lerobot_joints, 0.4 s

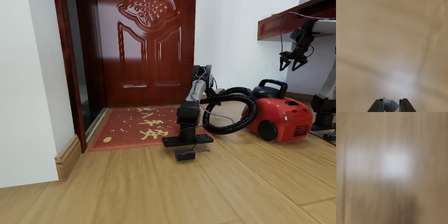R joints -12 74 91 -80 -6 -12, 271 -390 319, 47 1 -89, 2 -100 0, 90. L joints -34 156 140 -36 27 28, 501 -74 70, 21 -68 -70, -95 -32 3, 9. Camera -569 560 306, 95 -22 -24, -23 -97 0
{"right_j1.pos": -12.4, "right_j2.pos": 73.8, "right_j3.pos": 91.3, "right_j4.pos": -80.2, "right_j5.pos": -6.0, "right_j6.pos": -12.2, "right_grip.pos": 100, "left_j1.pos": -33.7, "left_j2.pos": 156.0, "left_j3.pos": 140.2, "left_j4.pos": -35.8, "left_j5.pos": 26.8, "left_j6.pos": 27.7, "left_grip.pos": 11}

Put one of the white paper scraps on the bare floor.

{"right_j1.pos": -12.4, "right_j2.pos": 73.8, "right_j3.pos": 91.3, "right_j4.pos": -80.2, "right_j5.pos": -6.0, "right_j6.pos": -12.2, "right_grip.pos": 100, "left_j1.pos": -35.8, "left_j2.pos": 161.3, "left_j3.pos": 142.2, "left_j4.pos": -31.2, "left_j5.pos": 28.9, "left_j6.pos": 29.1, "left_grip.pos": 7}
